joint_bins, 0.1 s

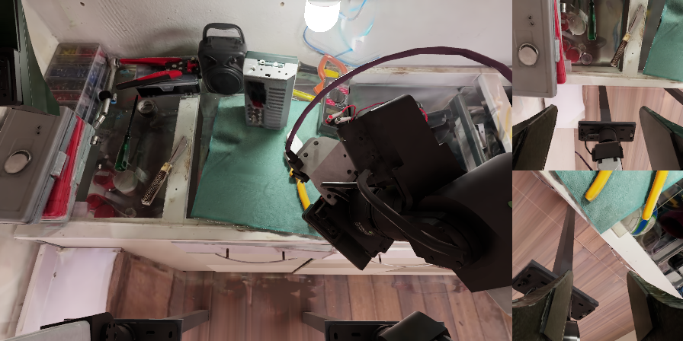R joints 28 62 57 -66 1 -22, 176 -154 145, 28 14 -95, 74 -65 13, 58. L joints 11 86 111 -88 5 9, 277 276 307, 46 0 -89, 2 -100 1, 87. Camera 77 -7 568, 41 1 -91, 1 -100 0

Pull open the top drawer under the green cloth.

142 127 119 134 132 129 156 128 128 128 128 128 128 255
